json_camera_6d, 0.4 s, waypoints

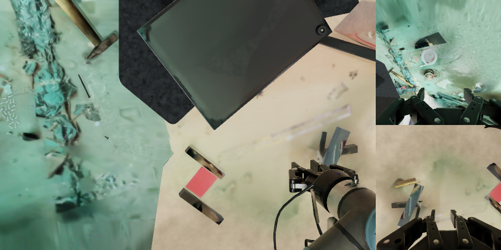R 247 90 993, -19 -24 95, -98 10 -17, 38. L -554 158 515, -14 -66 74, -98 -1 -20, 88. Camera 974, 19 23 -95
{"right": {"position": [0.247, 0.090, 0.993], "rotation": [0.055, 0.966, 0.251, -0.981, 0.099, -0.167], "gripper": 0.038}, "left": {"position": [-0.554, 0.158, 0.515], "rotation": [-0.142, 0.750, 0.646, -0.979, -0.011, -0.202], "gripper": 0.088}}

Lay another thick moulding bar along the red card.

{"right": {"position": [0.351, 0.049, 1.030], "rotation": [-0.345, 0.925, 0.161, -0.920, -0.299, -0.253], "gripper": 0.039}, "left": {"position": [-0.554, 0.158, 0.515], "rotation": [-0.142, 0.750, 0.646, -0.979, -0.011, -0.202], "gripper": 0.088}}
